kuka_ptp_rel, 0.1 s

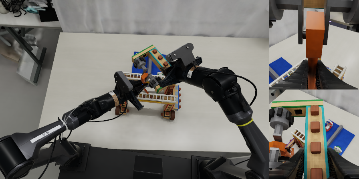R joints 37 81 -89 4 58 -4, 301 -55 386, 54 47 -70, 65 -76 -1, 31. L joints -40 72 -37 33 -18 -30, 272 23 291, 63 -74 -25, -76 -65 1, 12. Camera -38 35 950, 39 3 -92, 11 -99 2

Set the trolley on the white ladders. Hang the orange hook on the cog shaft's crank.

R: GRIP(0.0)
L: PTP_REL {A1 -0.05, A2 0.24, A3 0.33, A4 -0.90, A5 -0.44, A6 0.92}
L: GRIP(0.0)
